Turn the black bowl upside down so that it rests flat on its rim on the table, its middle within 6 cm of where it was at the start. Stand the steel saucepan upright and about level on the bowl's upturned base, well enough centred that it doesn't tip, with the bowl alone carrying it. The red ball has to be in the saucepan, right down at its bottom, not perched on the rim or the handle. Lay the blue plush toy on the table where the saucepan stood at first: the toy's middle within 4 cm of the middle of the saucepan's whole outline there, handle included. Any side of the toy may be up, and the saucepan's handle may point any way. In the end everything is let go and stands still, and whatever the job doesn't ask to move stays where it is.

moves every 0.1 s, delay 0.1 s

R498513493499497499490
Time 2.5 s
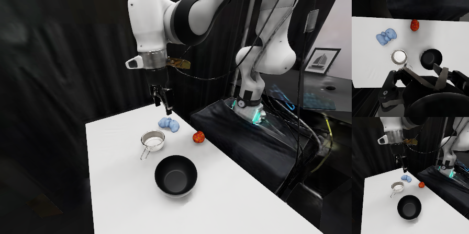C534 R489570362508600498556494417084e582457411

R496526486497494499490
R493538480496492498493
R494533482496493498500
R493535480495493498490
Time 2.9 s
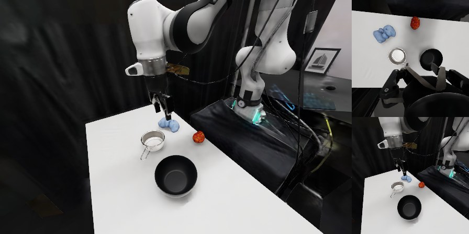C534 R488576360509600498560493420074e579458409

R491535477495492498490
R490537474494491498493
R490529478495493498500
R489531478495492498491
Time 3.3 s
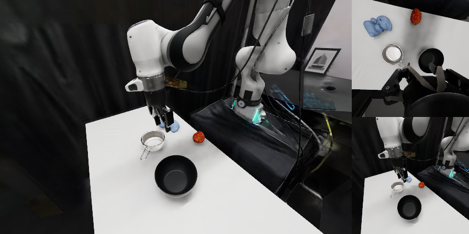C534 R487587355511599495565489425064e572462405

R488533476494492498491
R488535474494491498491
R489530478495493498500
R489528480495494498490
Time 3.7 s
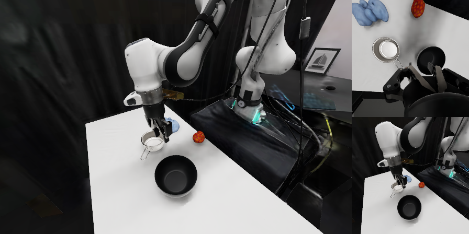C534 R486597350513599493571485431055e566466401

R489523483495494499490
R489520484495495499492
R490517486495496499500
R492514487496496499500
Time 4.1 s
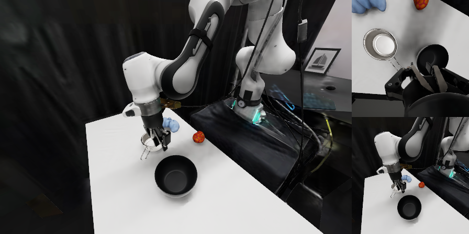C534 R485604346515599491574483435045e561471398

R492512488496497499500
R493510489496497499500
R493509489496498499500
R493508490496498499500
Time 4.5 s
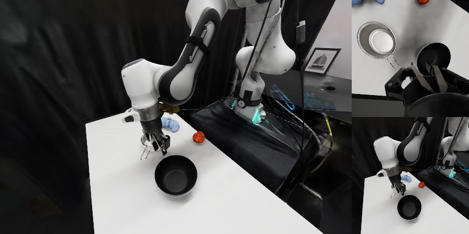C534 R484608344516598490576482438045e558473397

R493508490496498499500
R494506492497498499500
R495504493497499499500
R495502494497499499500
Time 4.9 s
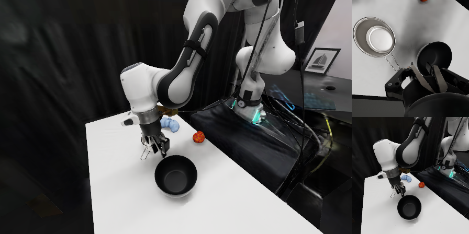C534 R483610343516598490577481439045e556475396

R496501495497500500500
R496500495497500500500
R496500495
R497500496
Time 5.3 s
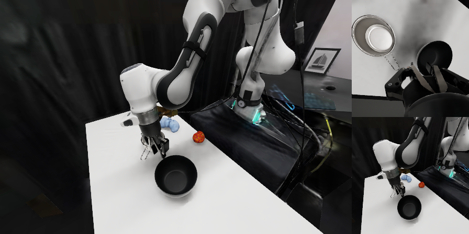C534 R483611342516598489577480439045e556475396

R498500498
R499501499
hold
hold
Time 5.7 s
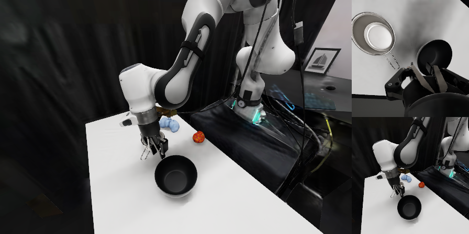C534 R482611342516598487577479440045e555476396

R503514496
R505528494
R507538494
R507542494
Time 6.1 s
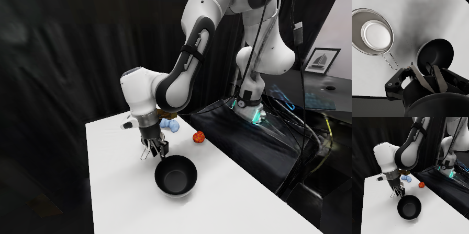C534 R483614340516598487577479440045e554478396

R506537496
R505529496
R502516497
R500506497
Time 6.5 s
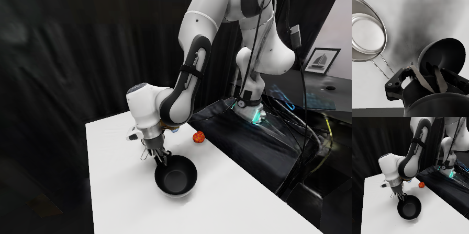C534 R485626340517598487577479440045e550483393

R499500498
R500498498
R501498499501499500460
R502499500501499500460
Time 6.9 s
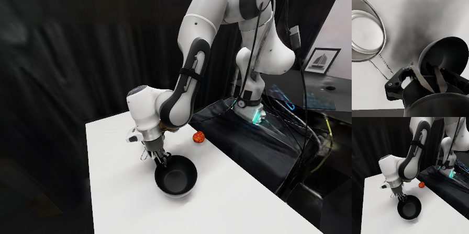C534 R485627339516598487577479440043e549484393

R502499500501499500460
R501499501501500500467
R500499503501500500476
R500499503501500500484
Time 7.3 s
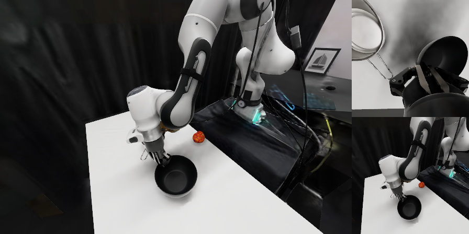C534 R485627338516598487577479440011e549484392

R500499503501500500493
R501499502
R501499502
R501499502
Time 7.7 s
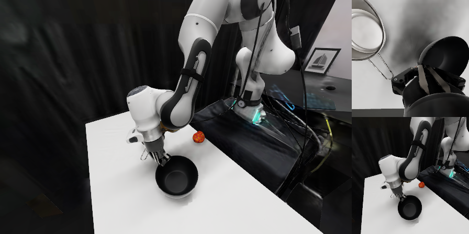C534 R485627338516598487577479440004e550484392

R501499502
R501499502
R501499502
R501499502
R504478499503500503497
R506457497506500508497
R508448495511500513497
